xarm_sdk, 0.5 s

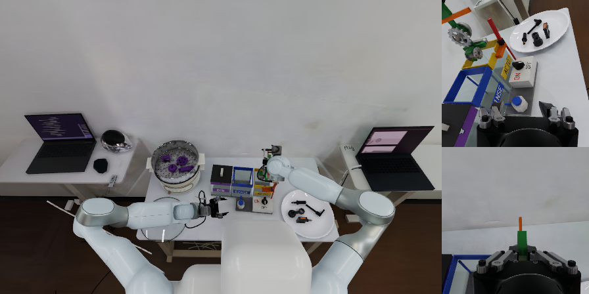R 664 -213 344, 68 -6 -73, -10 -100 0, 14. L 456 20 210, 40 -65 -64, -89 -11 -44, 66. Camera -68 36 1339, 64 1 -77, 1 -100 -1
right.set_servo_cartesian([663.9, -213.0, 344.0, -179.8, -42.8, -5.7])
right.set_gripper_position(133)
left.set_servo_cartesian([455.5, 19.6, 210.3, -145.3, -38.8, -106.2])
left.set_gripper_position(621)

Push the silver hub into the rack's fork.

right.set_servo_cartesian([663.3, -212.7, 263.0, -180.3, -42.2, -5.2])
right.set_gripper_position(0)
left.set_servo_cartesian([455.6, 19.7, 210.4, -145.2, -38.8, -106.3])
left.set_gripper_position(626)
